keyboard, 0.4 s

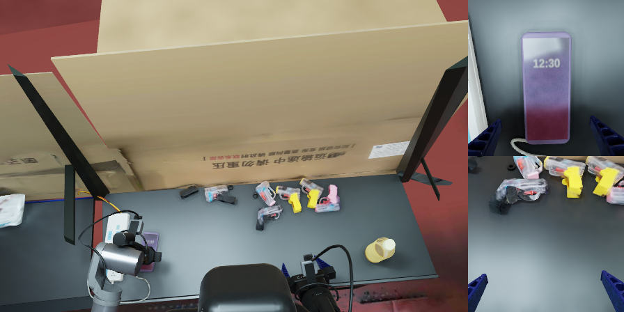R 197 1263 189, -17 61 77, 97 0 22, 103. L -318 1307 222, 1 97 25, 100 0 -6, 84. Camera 1365, -1 91 41, 100 1 0

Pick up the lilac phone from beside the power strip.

L> f22 w7 x1
